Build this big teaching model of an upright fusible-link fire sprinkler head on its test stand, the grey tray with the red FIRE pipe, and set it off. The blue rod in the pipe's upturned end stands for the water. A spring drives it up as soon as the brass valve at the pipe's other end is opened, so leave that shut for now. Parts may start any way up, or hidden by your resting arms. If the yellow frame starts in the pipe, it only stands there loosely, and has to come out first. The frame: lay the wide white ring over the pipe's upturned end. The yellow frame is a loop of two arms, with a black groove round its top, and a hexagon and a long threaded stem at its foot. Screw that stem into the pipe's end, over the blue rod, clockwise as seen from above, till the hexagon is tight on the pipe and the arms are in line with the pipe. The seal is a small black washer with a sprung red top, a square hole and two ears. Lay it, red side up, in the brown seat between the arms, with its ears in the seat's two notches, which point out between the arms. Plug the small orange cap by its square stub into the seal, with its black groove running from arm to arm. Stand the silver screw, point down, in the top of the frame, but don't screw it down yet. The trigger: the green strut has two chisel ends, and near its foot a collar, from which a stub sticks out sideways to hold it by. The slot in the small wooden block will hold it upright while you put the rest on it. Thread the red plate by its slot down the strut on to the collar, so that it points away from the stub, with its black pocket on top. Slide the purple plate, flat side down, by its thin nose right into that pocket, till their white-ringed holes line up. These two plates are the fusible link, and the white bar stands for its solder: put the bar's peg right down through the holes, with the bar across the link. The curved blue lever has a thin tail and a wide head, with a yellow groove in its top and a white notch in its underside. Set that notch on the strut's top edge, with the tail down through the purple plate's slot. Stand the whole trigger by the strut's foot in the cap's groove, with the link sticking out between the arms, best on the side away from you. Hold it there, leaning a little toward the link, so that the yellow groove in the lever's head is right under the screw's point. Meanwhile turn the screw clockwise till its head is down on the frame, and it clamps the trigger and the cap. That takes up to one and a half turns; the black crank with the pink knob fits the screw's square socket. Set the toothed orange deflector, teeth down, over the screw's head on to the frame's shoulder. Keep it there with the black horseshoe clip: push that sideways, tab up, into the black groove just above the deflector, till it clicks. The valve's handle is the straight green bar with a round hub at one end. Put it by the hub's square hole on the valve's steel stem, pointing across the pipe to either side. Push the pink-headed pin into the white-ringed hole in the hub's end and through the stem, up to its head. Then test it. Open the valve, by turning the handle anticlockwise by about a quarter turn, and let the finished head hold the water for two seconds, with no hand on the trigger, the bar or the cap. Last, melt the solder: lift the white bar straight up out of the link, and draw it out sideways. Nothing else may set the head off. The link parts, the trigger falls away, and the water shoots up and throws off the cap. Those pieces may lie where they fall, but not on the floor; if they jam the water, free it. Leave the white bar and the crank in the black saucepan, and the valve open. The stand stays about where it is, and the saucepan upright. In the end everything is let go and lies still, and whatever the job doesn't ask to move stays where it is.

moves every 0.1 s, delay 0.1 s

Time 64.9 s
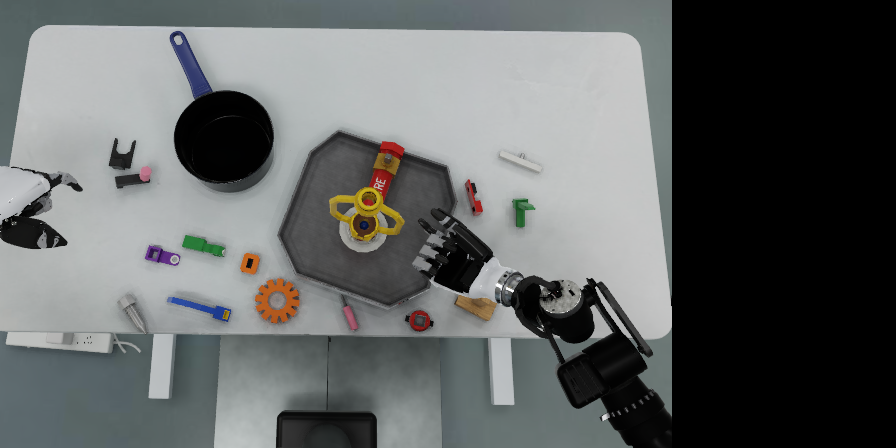C576 R533725309456491589485599502065e603694219 L399710304563577489518500598068e378640219

R501499504488503510500e505488512
R499498506493502505500
R493496506496501503500
R484494505
R480493506e500489518
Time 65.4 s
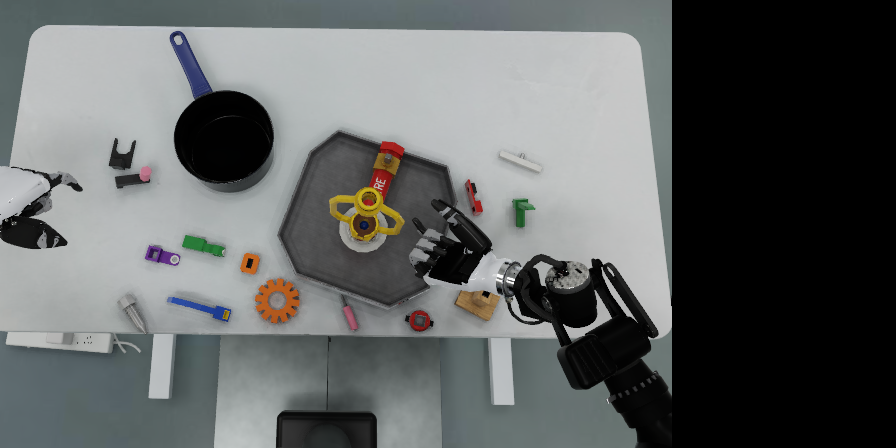C576 R530724311460502592472595486065e603691225 L399710304563577489518500598068e378640219

R482494499e501490512
R488495494
R490498488
R491501485
R490502484499501502500e506492497
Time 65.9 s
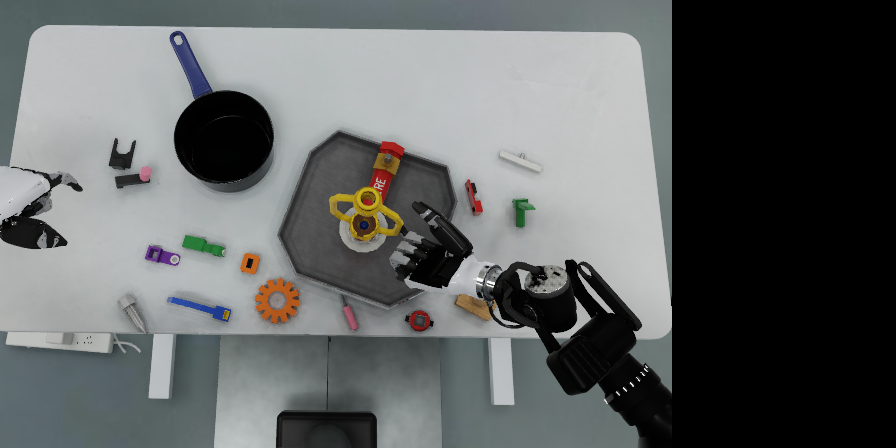C576 R523722307460501592472595487065e604689227 L399710304563577489518500598068e378640219

R490502485499502504500e507491497
R495501490500503509500
R497501492500505515500
R498506491498507517500
R497506492497507517500e498509487
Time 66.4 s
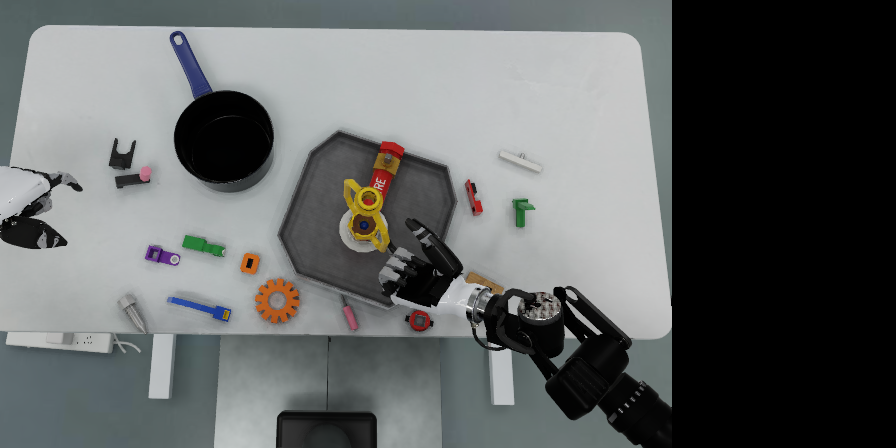C576 R520722302466495594456589489065e605689223 L399710304563577489518500598068e378640219

R496506492496510514500e496511488
R496506493496513511500
R495503494498508507500
R497502497499502503500
hold
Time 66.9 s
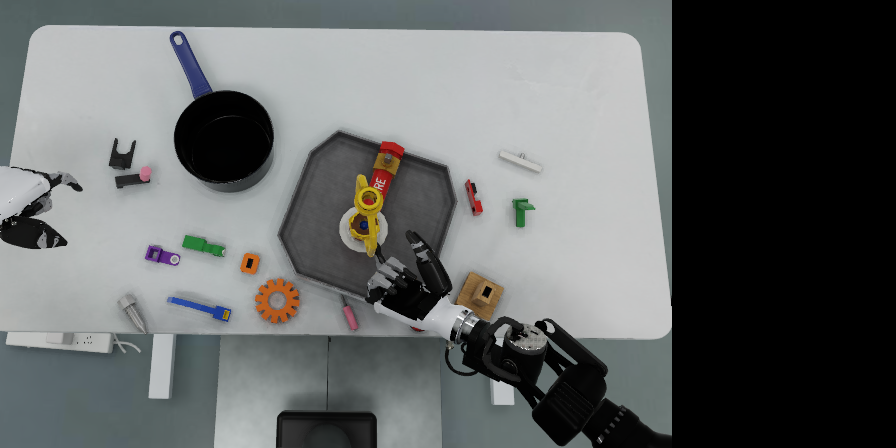C576 R518724299481495598438578492065e603695216 L399710304563577489518500598068e378640219

hold
hold
R497500500499503501500
R494500500498505502500
R493500498499504502500
R493500499501502503500
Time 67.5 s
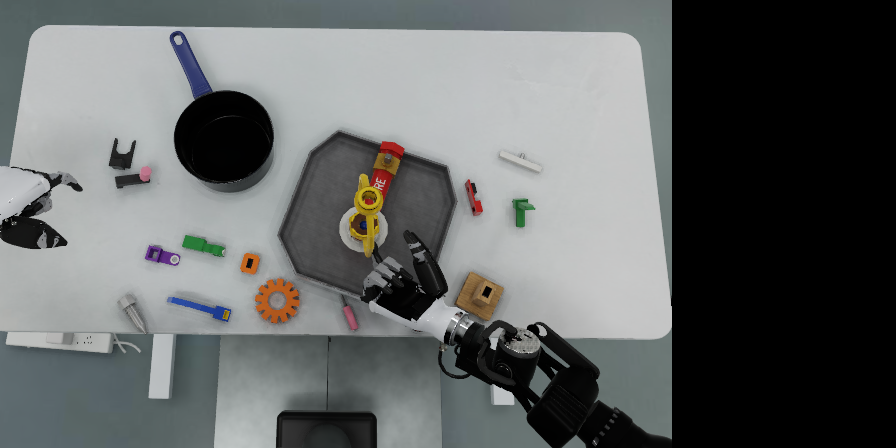C576 R517724299486496599437578494065e602697216 L399710304563577489518500598068e378640219

R492501499502500504500
R493502499501500504500
R494503499504500507500
R493504499508501510500
R496506498505501507500
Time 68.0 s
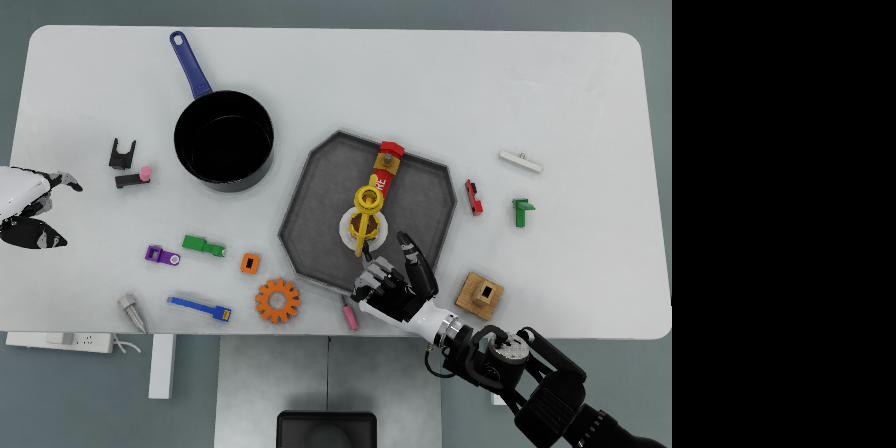C576 R514723299488486598428570501065e598701214 L399710304563577489518500598068e378640219

R495505498504503507500
R494503499507506509500
R493505498504504506500
R493504499501504503500
R494501502502505503500
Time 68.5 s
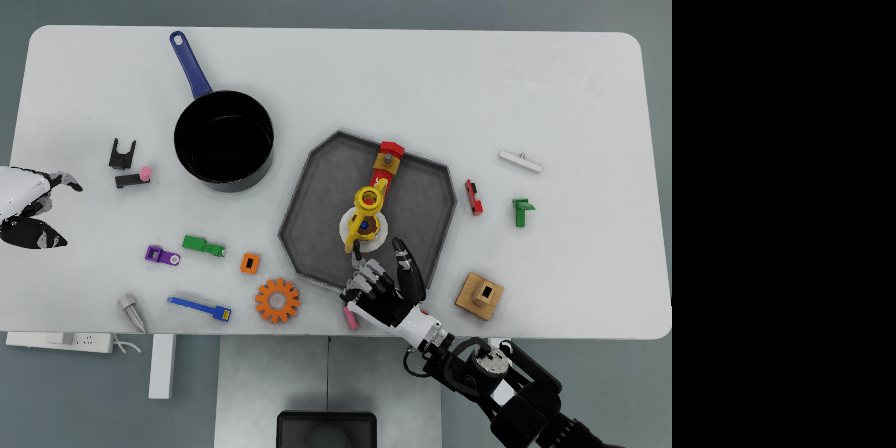C576 R512724299497477597422561512065e592707212 L399710304563577489518500598068e378640219

R493502501502504503500
R496502500
R499501499
R500501500
hold
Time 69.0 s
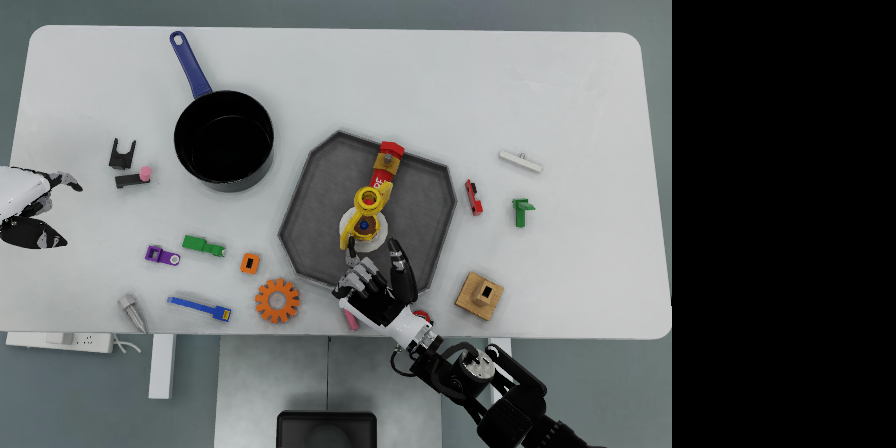C576 R510725299501476597421559516065e590709210 L399710304563577489518500598068e378640219

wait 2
R507500495
R515500491
R521500481
R522500473
R513502481
R505502493
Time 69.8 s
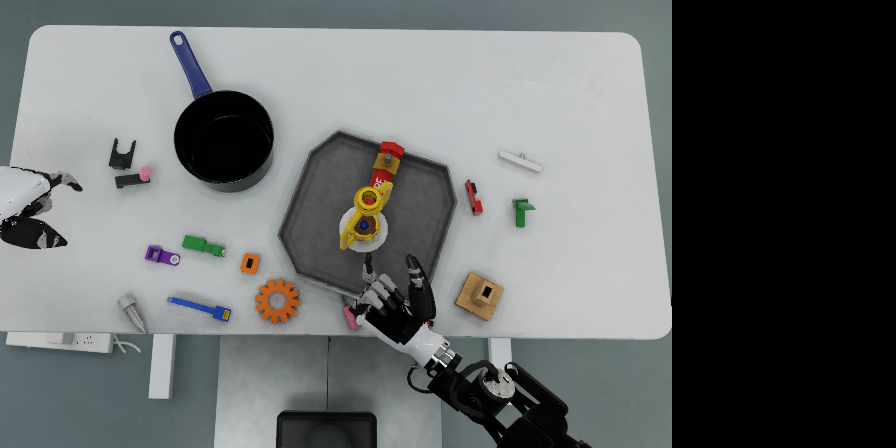C576 R518725291501476597421559516065e595705205 L399710304563577489518500598068e378640219

hold
hold
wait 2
R509495504504496494500
R517489508507492489500
R522487514510488483500
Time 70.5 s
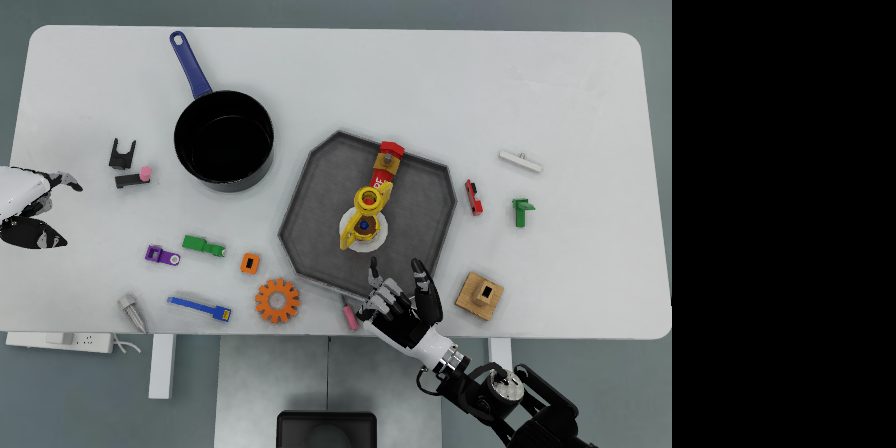C576 R520723291496473596423562515065e598702206 L399710304563577489518500598068e378640219

R522487515512486480500
R521487517513486479500
R518488517513487479500
R515490518513487479500
R512491518513486479500
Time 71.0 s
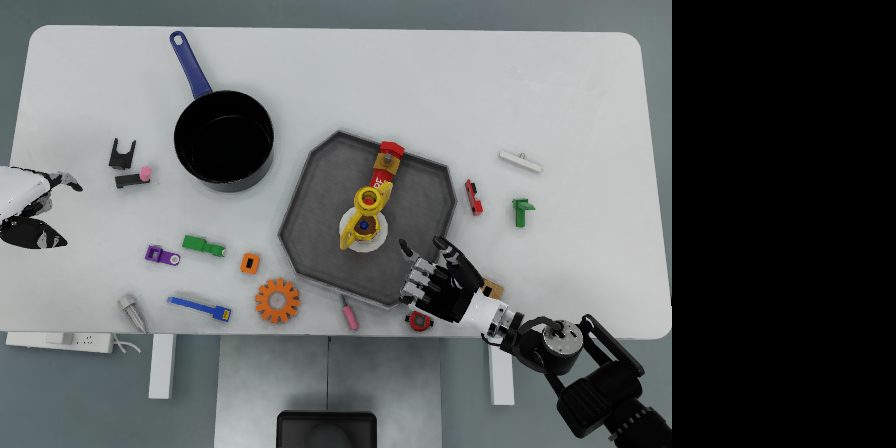C576 R529717299458459581447583515065e607689217 L399710304563577489518500598068e378640219

R508493518513486480500
R505494518513487480500e501477531
R501495518513487481500e498476533
R499494519514486480500
R494496520514486480500
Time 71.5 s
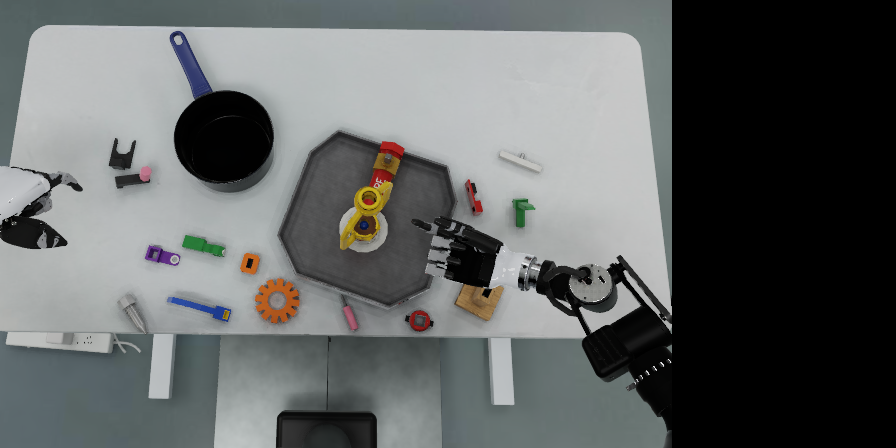C576 R531717305428462559471593524065e607680230 L399710304563577489518500598068e378640219

R489499519513486481500
R485501518513485481500
R483500519514485481500
R481501517512487483500
R480503514510489486500
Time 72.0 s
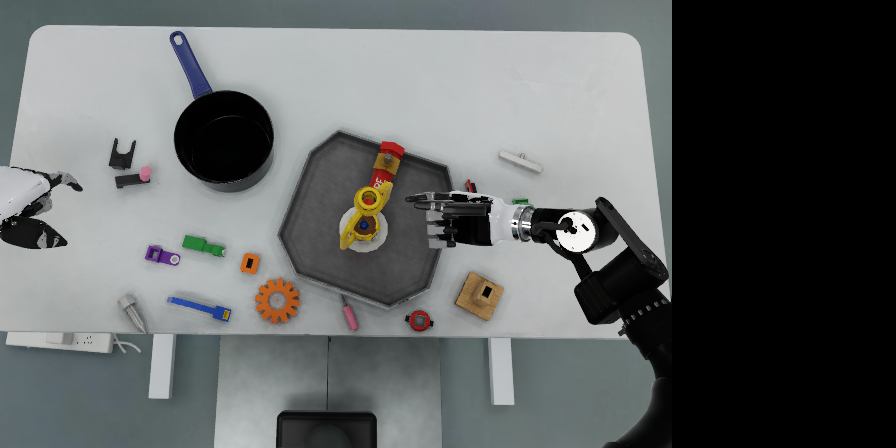C576 R526720313407481530495590542065e599671245 L399710304563577489518500598068e378640219

R480504510507491490500
R481505508505494493500e482486519
R479506506503497496500e483487517
R476505505502498498500
R483504499
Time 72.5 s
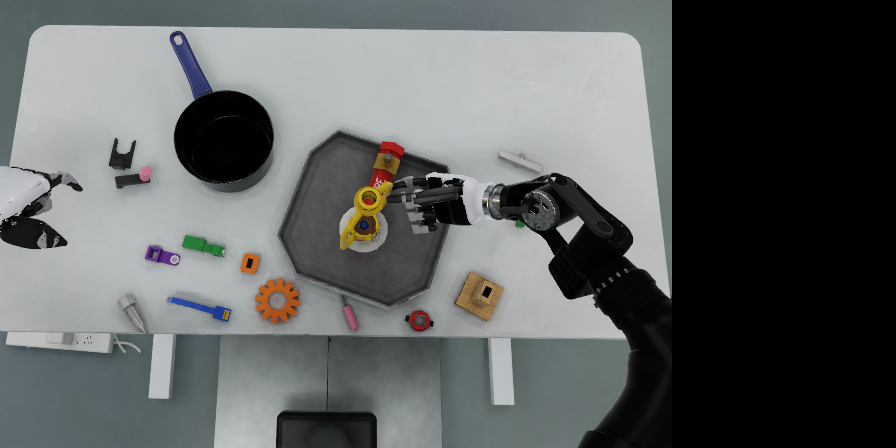C576 R515723317402492518502586552065e591666254 L399710304563577489518500598068e378640219

R492504494
R503503490e505489498
R510502488e509486495
R512499486
R510498486
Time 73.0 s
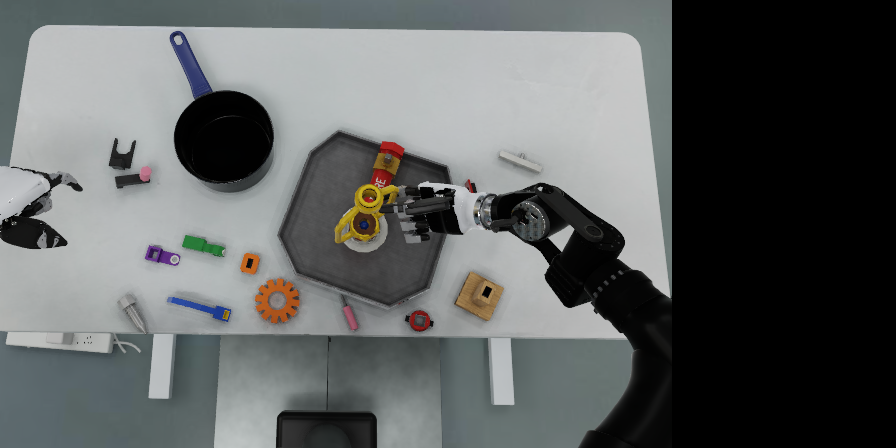C576 R515724312402491517501586552065e593663253 L399710304563577489518500598068e378640219

R509500486500507503500
R508501485499513505500
R506501486497515508500e517498482
R505500490496514511500e513502485
R506501491494512513500
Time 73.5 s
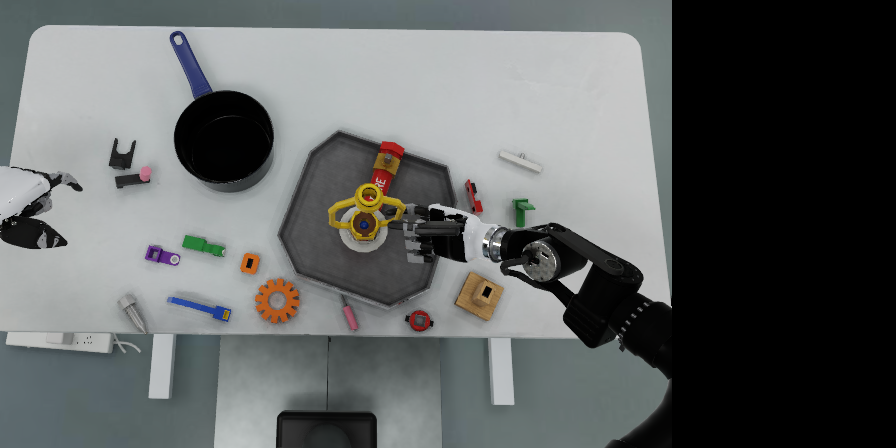C576 R518723307408482534502587550065e600662246 L399710304563577489518500598068e378640219

R506501492493510514500
R505501493492507515500
R505501494491505516500
R505502495490505515500
R503502495489506514500
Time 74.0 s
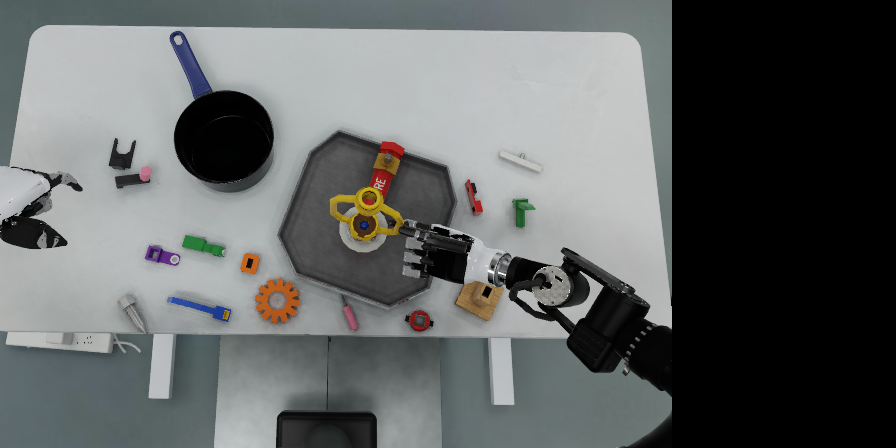C576 R520722303421466550484591538065e603667241 L399710304563577489518500598068e378640219

R501501495488508513500
R500501495488509512500
R500502494488510511500
R500502494488511510500
R500502494489511511500
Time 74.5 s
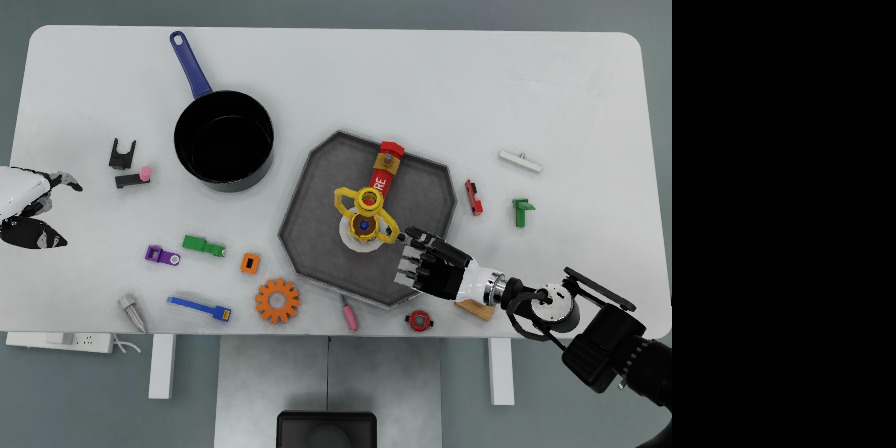C576 R521722301441463571467592520065e605672238 L399710304563577489518500598068e378640219

R500502494490511512500
R500503494491512513500
R499503494492512513500
R498504493492512513500
R498504493492512513500
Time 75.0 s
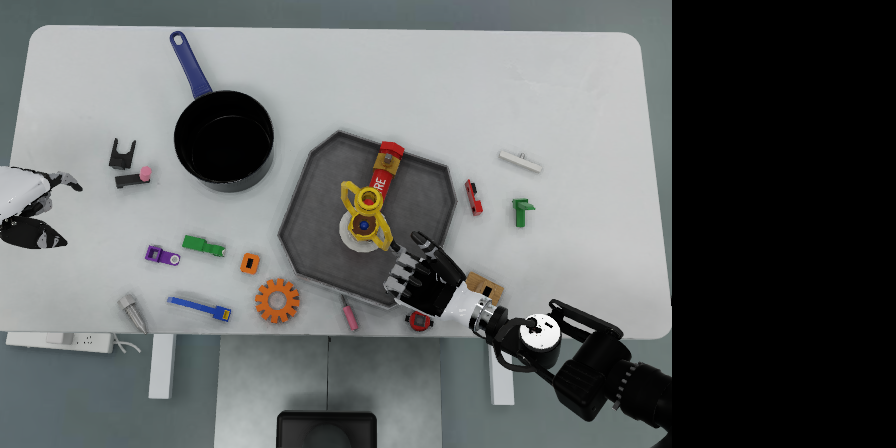C576 R522722300467465588451586516065e606677234 L399710304563577489518500598068e378640219

R496504492492512513500
R495503493492512512500
R492504493492510514500
R491504493493508516500
R493504495495504510500
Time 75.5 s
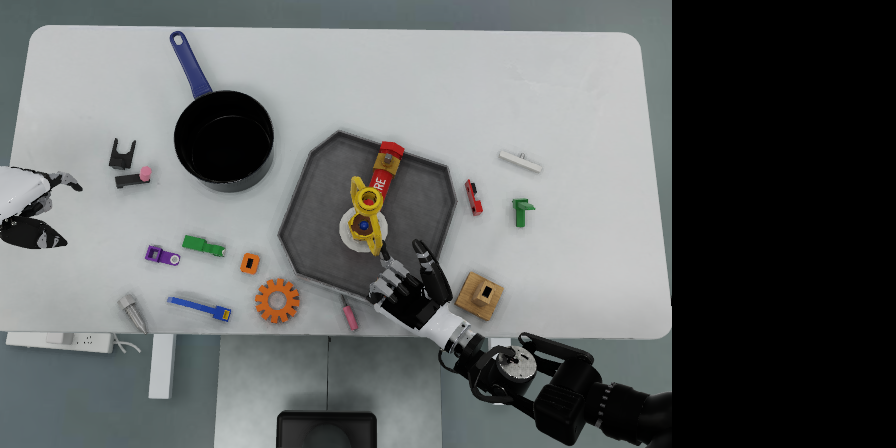C576 R520723297493473596435574516065e604684231 L399710304563577489518500598068e378640219

R497503498498501503500
R499500500
hold
R496501499499500507500
R494503498499501513500
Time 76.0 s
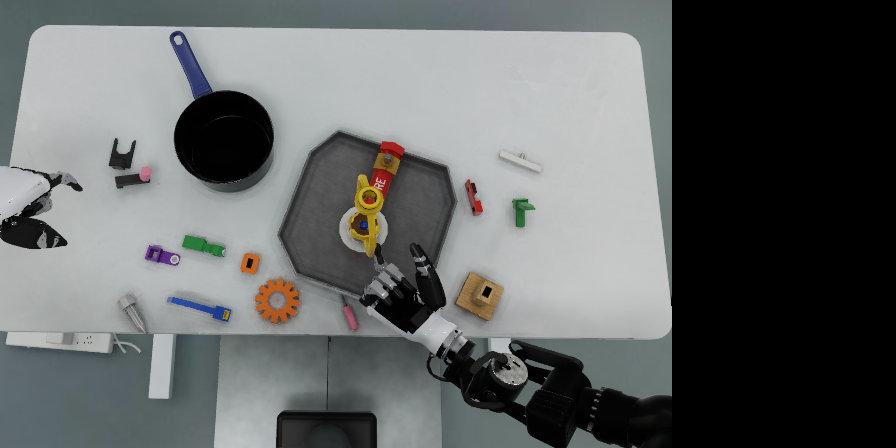C576 R519723296495475597430570515065e602688230 L399710304563577489518500598068e378640219

R495504498499501509500
R494504499499500506500
R494502501499500507500
R494502500499500506500
R494502501
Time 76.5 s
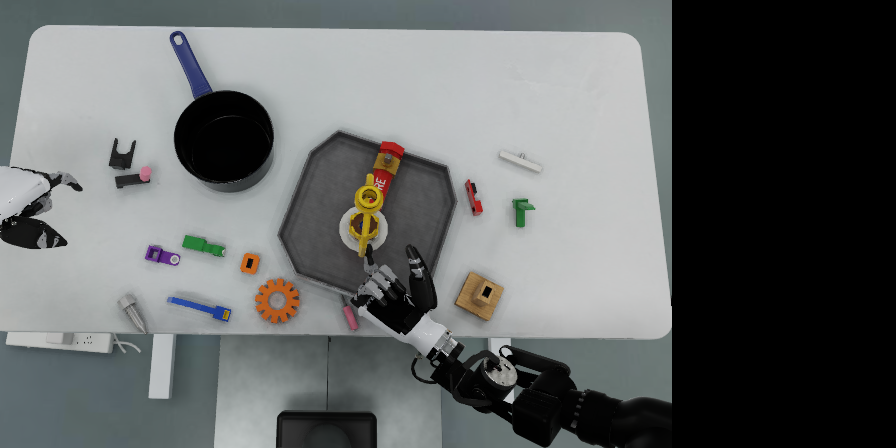C576 R517725296499476597422560514065e599693230 L399710304563577489518500598068e378640219

R493501502
R494501502
R493500502
R493500503
R493499502
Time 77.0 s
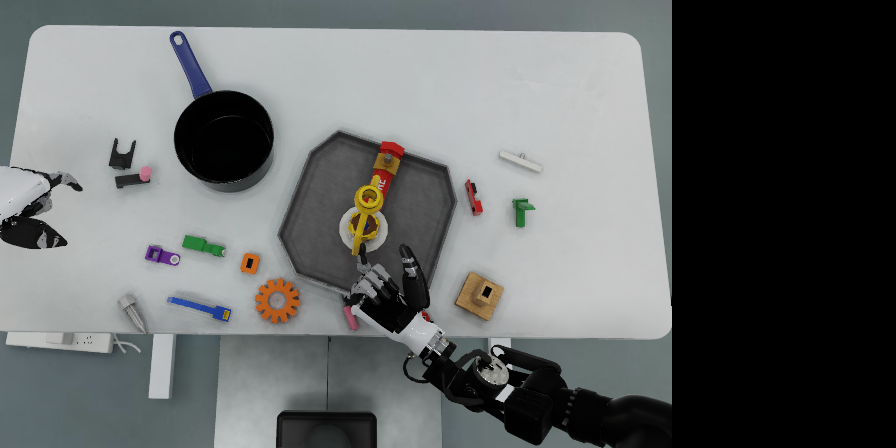C576 R514725297500476597421560515065e598694230 L399710304563577489518500598068e378640219

R500500500
R500500500
hold
hold
hold
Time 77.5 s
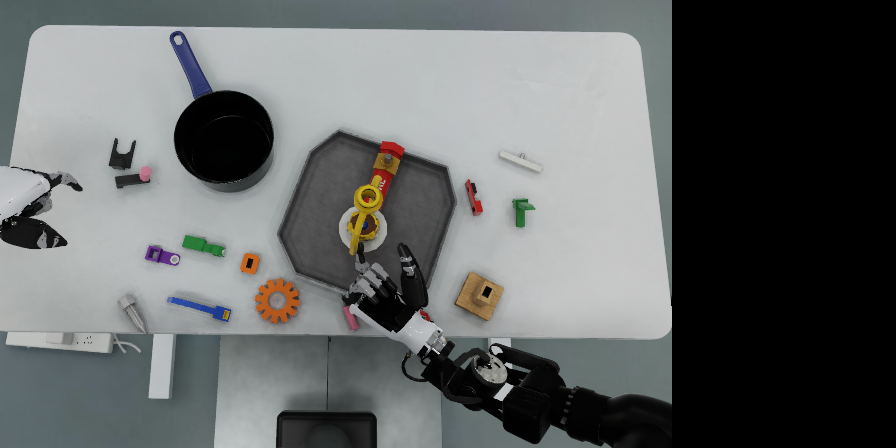C576 R514725297500476597421560514065e598694230 L399710304563577489518500598068e378640219

R507501496
R514500491
R521500481
R522500472
R514501481
R505502494
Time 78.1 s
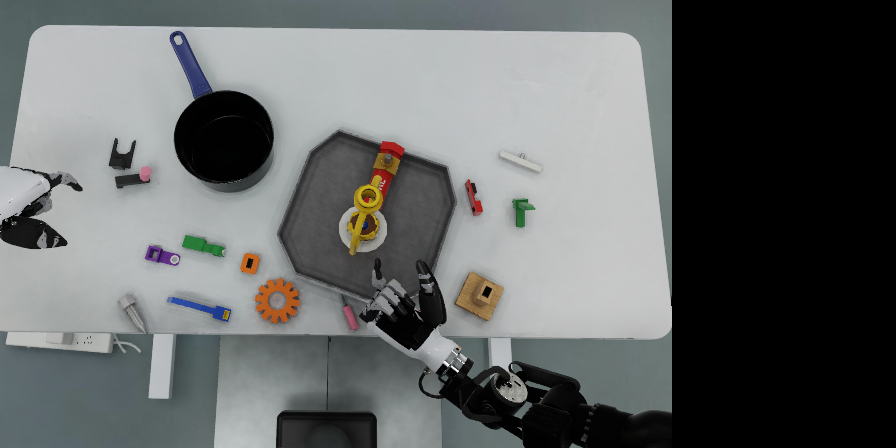C576 R522725289500476597421560514065e603691226 L399710304563577489518500598068e378640219

hold
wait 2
R501493502506499495500 L511512499499501499493
R503487505513497491500 L522523498499501498493
R506482509518496488500 L534537495498502498485
R506480509520496485500 L539543494498502498488
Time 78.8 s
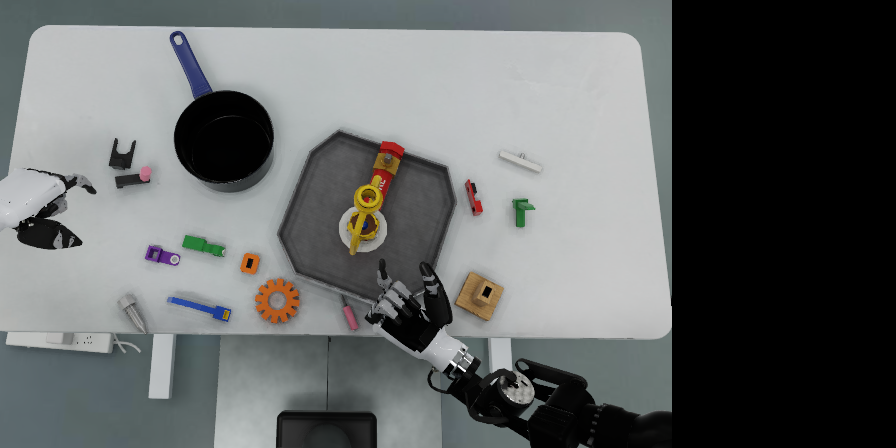C576 R522721290494464593425564520065e604689226 L405716305564576489518499598062e378641221

R507480508521496484500 L544547493497503497485
R507481507521495484500 L545548492497503497490
R507484506520496483500 L543546492497503498500
R507485505520496483500 L541544492497503497500
R507487504520496483500 L534536493498503497500
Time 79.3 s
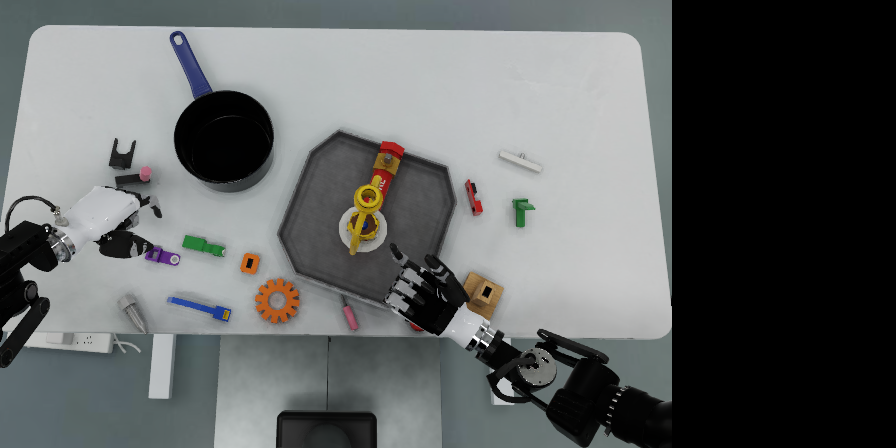C576 R524712292472436572441571540065e606683229 L425736305567573486521499598043e381649233

R508488505521496482500 L528532493498502499500
R509490504520496482500 L521524495498501499500
R509492504519497482500 L518520495
R510494504519497482500 L510512498
R511495504519496482500 L504505498
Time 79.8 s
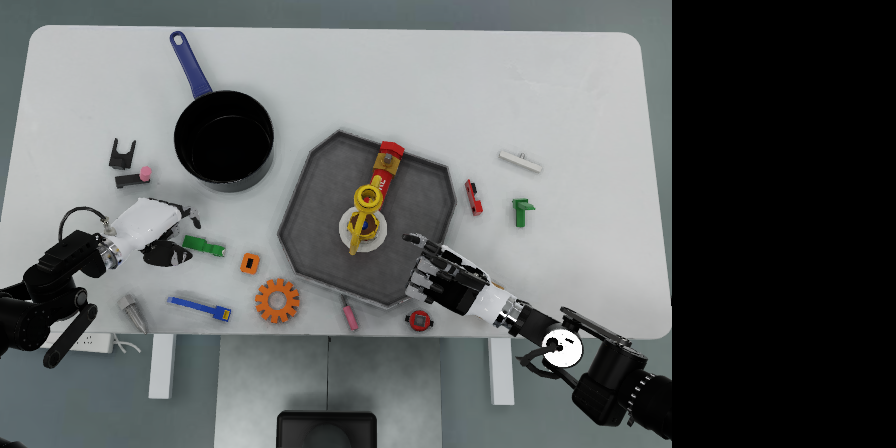C576 R527708292446427542458567562065e608676230 L437748303569571483524500597043e386657240

R512497505519496481500
R513497505519496481500
R515498505519497480500
R516500506518497480500
R518501506518497480500
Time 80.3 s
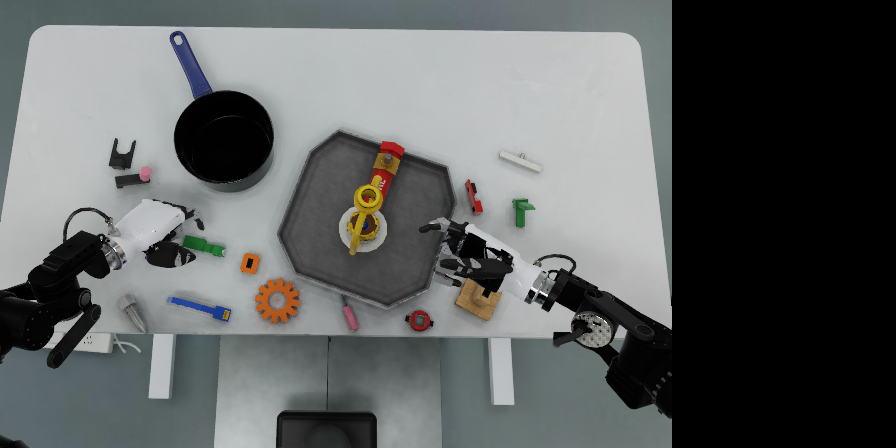C576 R533708293419443510473551582066e610669229 L437749303569571483524500597043e386658241

R520502507518496480500
R523502508517496480500
R524502509516497479500
R527503509516497479500
R529502510516497479500
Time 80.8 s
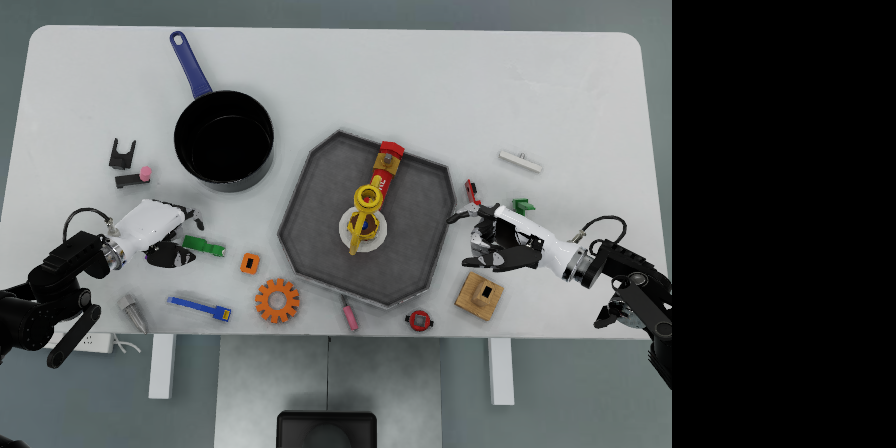C576 R542711296404472490481534592066e612664228 L437749303569571483524500597043e386658241

R532502511515497478500
R534501511515497477500
R538500512514498477500
R541499512513498477500
R545497512512498477500
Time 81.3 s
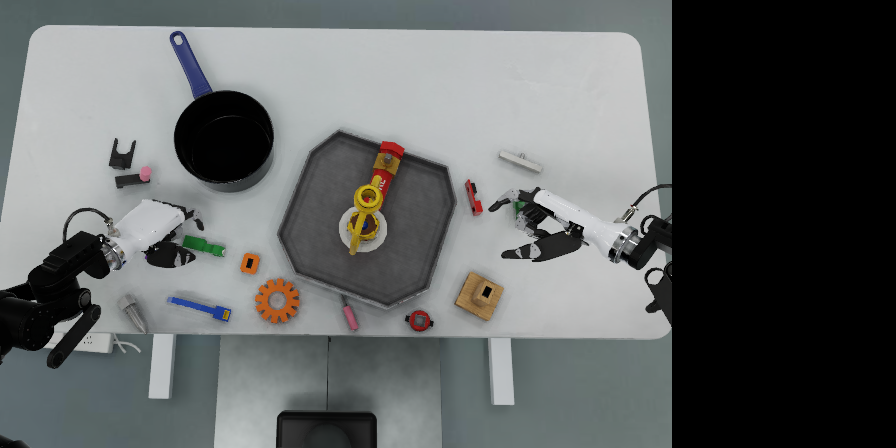C576 R562714301404521481484513598066e613657225 L437749303569571483524500597043e386658241

R547495512512498476500
R548493511511499477500
R547492509509500478500
R542492507507500481500
R535491506506500485500
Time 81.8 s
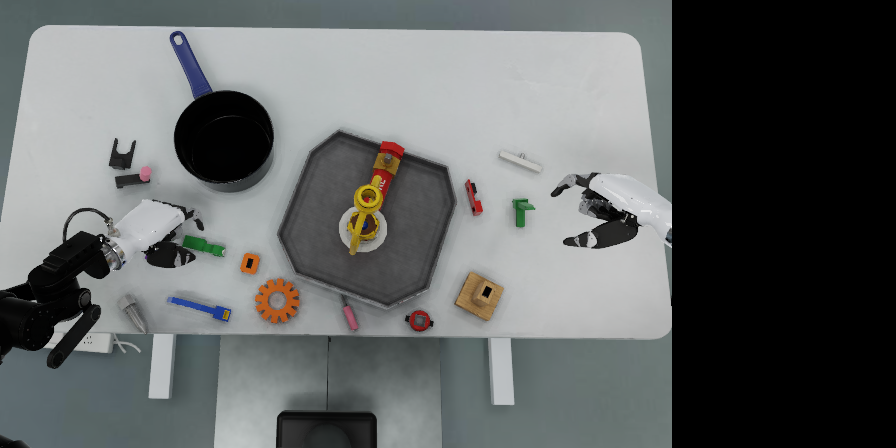C576 R583713306419557485483503599066e614652223 L437749303569571483524500597043e386658241

R528492504504500488500
R524493503503501490500
R513495502502500495500
R505498501
hold
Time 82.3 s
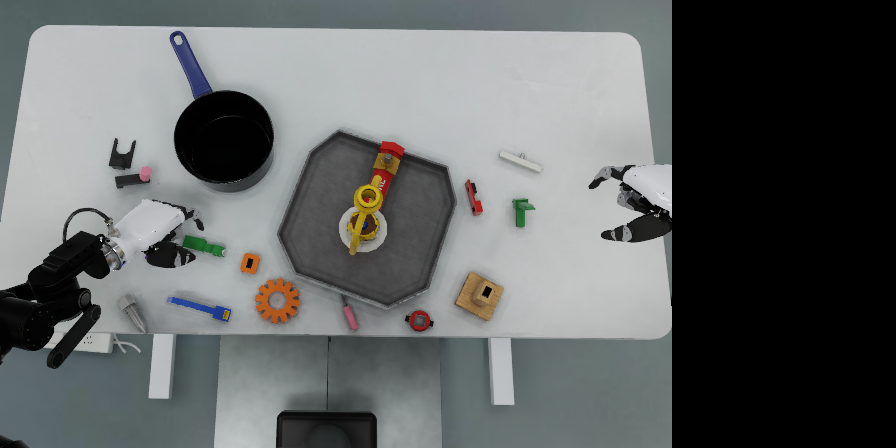C576 R594711308430570488483500599066e614649221 L437749303569571483524500597043e386658241

hold
hold
L500509500
L500517500500501500500
L502519498
L503517498
